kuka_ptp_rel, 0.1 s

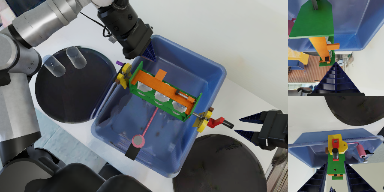R joints -87 -63 53 -59 -120 98 21, 440 -182 270, -10 50 -86, -99 -7 7, 39. L joints -99 75 -75 -69 137 81 -25, 458 169 308, 5 -57 -82, 100 9 0, 0. Camera 190 22 935, 23 16 -96, 57 -82 0

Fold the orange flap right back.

R: GRIP(39.7)
L: PTP_REL {A1 0.20, A2 0.00, A3 -0.05, A4 -0.09, A5 -0.02, A6 -0.09, A7 0.09}
